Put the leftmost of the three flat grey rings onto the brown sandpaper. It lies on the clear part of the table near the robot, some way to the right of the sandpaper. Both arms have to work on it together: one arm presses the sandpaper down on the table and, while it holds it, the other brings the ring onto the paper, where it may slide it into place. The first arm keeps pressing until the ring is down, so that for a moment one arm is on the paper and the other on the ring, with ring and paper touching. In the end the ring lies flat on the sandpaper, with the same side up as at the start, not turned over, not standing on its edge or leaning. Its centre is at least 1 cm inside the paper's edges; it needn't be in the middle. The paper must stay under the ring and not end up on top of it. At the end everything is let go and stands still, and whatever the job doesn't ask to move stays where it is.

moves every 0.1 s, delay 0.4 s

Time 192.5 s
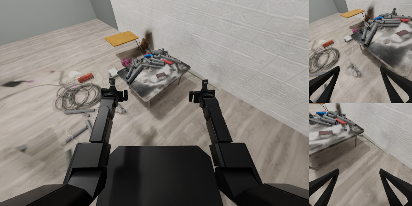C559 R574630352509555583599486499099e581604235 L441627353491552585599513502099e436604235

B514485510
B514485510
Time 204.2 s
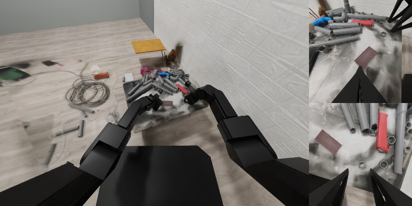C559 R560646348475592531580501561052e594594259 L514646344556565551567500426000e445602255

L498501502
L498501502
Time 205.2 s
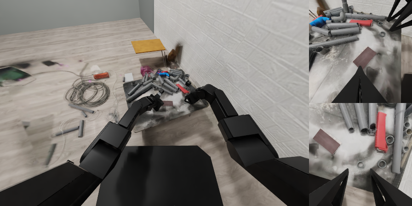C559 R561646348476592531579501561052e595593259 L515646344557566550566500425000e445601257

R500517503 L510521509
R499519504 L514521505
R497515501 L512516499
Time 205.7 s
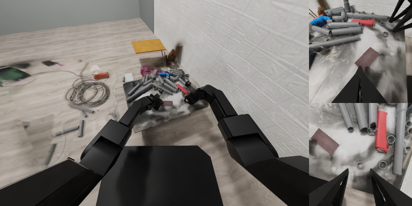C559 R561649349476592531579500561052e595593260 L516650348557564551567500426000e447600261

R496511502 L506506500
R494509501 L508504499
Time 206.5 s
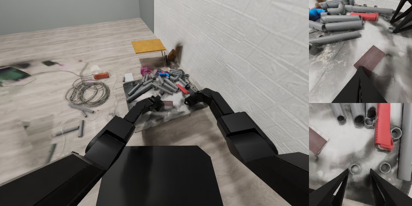C559 R564657350477592531580500560052e595591263 L517656348556565551567499426000e449598264

R489503500 L497507496
R489503500 L497507496
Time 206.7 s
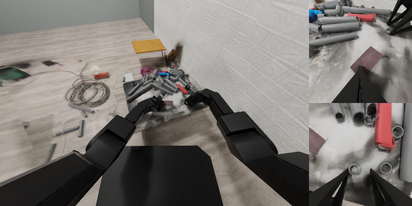C559 R564658350477592531580500560052e595591263 L520656348557565550566499425000e449598265

R489503500500500501494 L497507496
R489503500500500501494 L497506496
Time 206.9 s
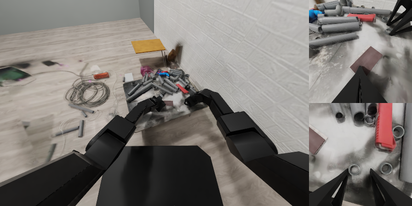C559 R564658350477592531580500560052e595591264 L520656348558564550566499425000e449598265

R490503500500500501488 L498505497
R492503500500500501488 L498504498
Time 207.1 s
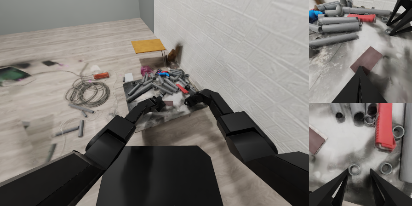C559 R564658350477592531580500560052e595591264 L520656348558564551566499425000e449598265

R493502500500500500488 L498504498
R493502499500500500488 L499504498
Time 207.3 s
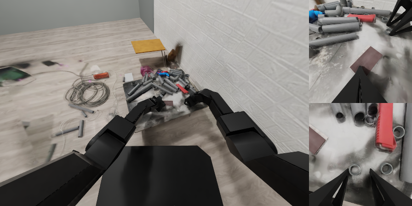C559 R563658350477592530579500561047e594591264 L519656348558564551566499425000e449598265

R494502500500501500488 L499504498
R496502499500501500488 L499504498
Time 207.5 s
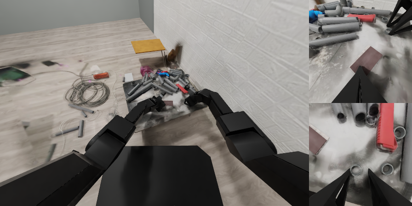C559 R563658350477592530579500561039e594591264 L519656348558564551566499425000e449598265

R495502499500500501488 L499503498
R496502499500500501494 L499503498
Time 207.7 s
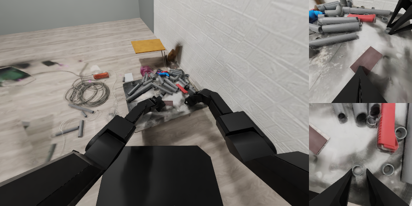C559 R562658350477592530579500561027e594591264 L519657348558564551566499425000e449598265

R496502499500500501494 L499503498
R496502499500500501494 L499503498
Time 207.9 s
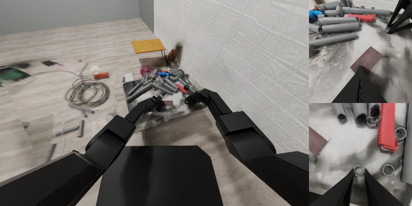C559 R562658350477592530579500561025e594591264 L519657348558564551566499425000e449598265

R496502499500500500504 L499503498
R496502499 L499503498
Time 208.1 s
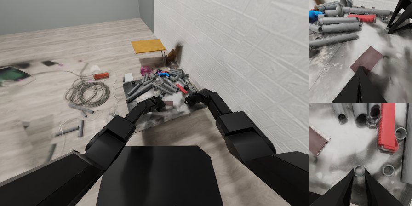C559 R562658350477592530579500561025e594591264 L519657348558564551566499425000e449598265

R496502499 L499503498
R496502499 L499503498
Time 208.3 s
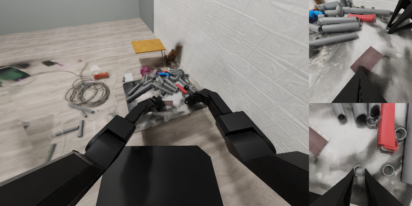C559 R562658350477592531579500561025e594591264 L519657348558564551566499425000e449598265

R496502499 L499503498
R496502499 L499503498
R496502499 L499503498
R496502499 L499503498
R496502499 L499503498
R496502499 L499503498
R496502499 L499503498
R496502499 L499503498
R494496498 L499503498
R492491498 L499503498
R479484497 L499503498
R468481495 L499503498
R458486493502499503500 L499503498
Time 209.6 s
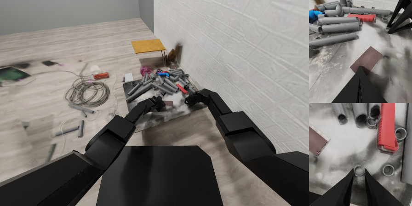C559 R562658350477592530579500561025e594591264 L519657348558564551566499425000e449598265

R456491493502499503500 L499503498
R469494494 L499503498
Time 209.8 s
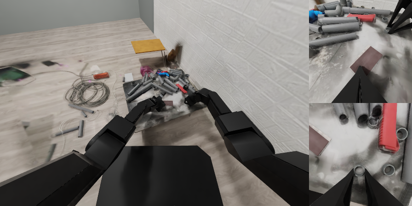C559 R561657350479593529579499561025e593592264 L519657348558564551566499425000e449598265

R472499494 L499503498
R473503493 L499503498
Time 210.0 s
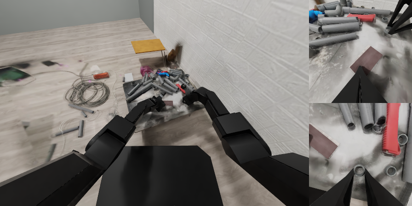C559 R553654348478593529580500561025e589594262 L519657348558564551566499425000e449598265

R472503493 L499503498
R476504493 L499503498
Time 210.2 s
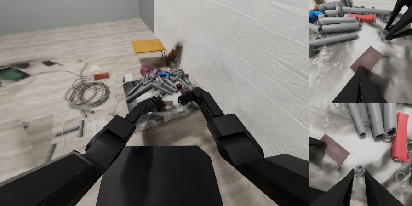C559 R547652348477593530580500560025e586596262 L519657348558564551566499425000e449598265

R483505495 L499503498
R486507495 L499503498
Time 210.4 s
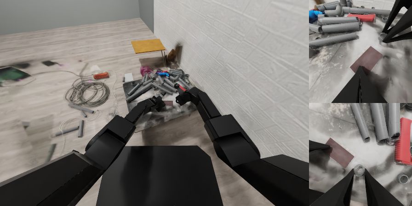C559 R543652348478592531580500560025e583597262 L519657348558564551566499425000e449598265

R488506495 L499503498
R492508495 L499503498
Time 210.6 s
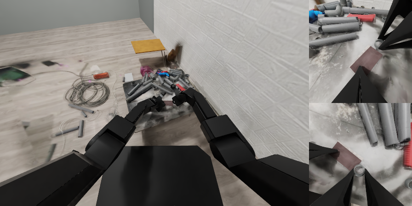C559 R537653347477592531580500560025e580598262 L519657348558564551566499425000e449598265

R495509497 L499503498
R495509498 L499503498
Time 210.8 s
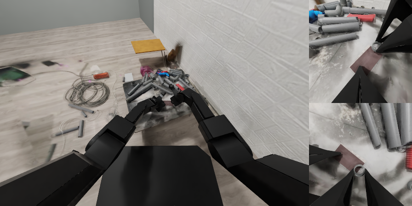C559 R535653348477592531580499560025e579598262 L519657348558564551566499425000e449598265

R496508497 L499503498
R498508497 L499503498
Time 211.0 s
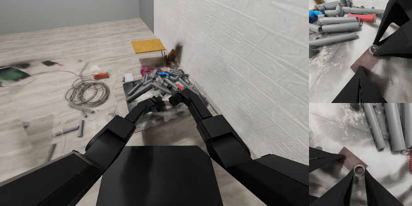C559 R533653347476592532579500561025e577598262 L519657348558564551566499425000e449598265

R501508497 L499503498
R501506497 L499503498
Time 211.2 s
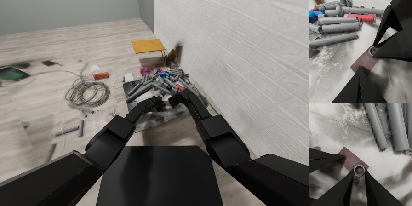C559 R532655347476592531579500561025e577598262 L519657348558564551566499425000e449598265

R501504497 L499503498
R501504497 L499503498
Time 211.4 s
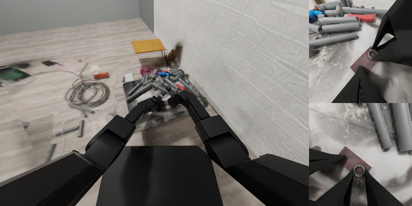C559 R531657347476592531579500561025e576598262 L519657348558564551566499425000e449598265

R501504497 L499503498
R501504497 L499503498
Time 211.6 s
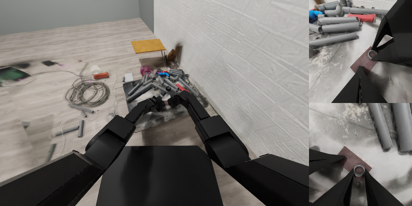C559 R531657347476592531579500561025e576598262 L519657348558564551566499425000e449598265

R501504497 L499503498
R501504497 L499503498
R501504497 L499503498
R501503498 L499503499
R501502499 L499503498
R501502499 L499503498
R501503498 L499503498
R501503498 L499503498
R501502498 L499503498
R501502499 L499503498
R501502499 L499503498
R501502499 L499503498
R501502499 L499503498
R501502499 L499503498
R502502499499500500517 L499503498
R501502499499500500517 L499503498
R501502499499501500512 L499503498
R501502498 L499503498
